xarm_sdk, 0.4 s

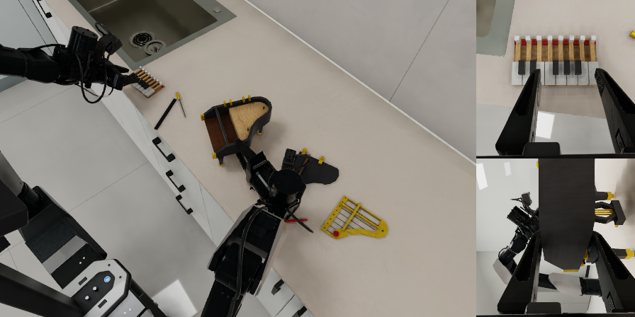R 431 -107 84, 32 95 1, 1 1 -100, 40. L 435 303 72, 77 -5 -64, -6 -100 0, 52. Camera 96 -385 750, 40 33 -85, 63 -77 -1
right.set_servo_cartesian([430.7, -107.0, 84.1, -89.3, -0.5, -18.4])
right.set_gripper_position(320)
left.set_servo_cartesian([435.3, 303.4, 72.1, 179.6, -50.2, -3.3])
left.set_gripper_position(414)

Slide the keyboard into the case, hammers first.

right.set_servo_cartesian([430.9, -107.0, 81.2, -90.1, 0.7, -18.1])
right.set_gripper_position(0)
left.set_servo_cartesian([444.7, 299.6, 39.4, 179.5, -49.1, -3.8])
left.set_gripper_position(418)
